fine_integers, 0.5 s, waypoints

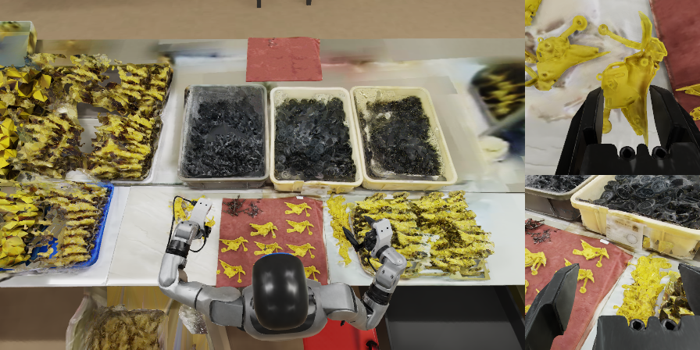R 242 -273 191, 87 40 -30, 39 -92 -8, 84. L 311 246 58, 35 -13 -93, -36 -93 0, 38. Camera -102 47 1148, 50 -3 -87, -7 -100 -1
24227,-27262,19072,-22777,-3965,-16440,8400,31065,24557,5845,29730,-5495,5694,3849

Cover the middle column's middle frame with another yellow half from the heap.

24227,-27254,19077,-22750,-3975,-16446,8400,26719,11818,5587,25647,-13560,5165,3416
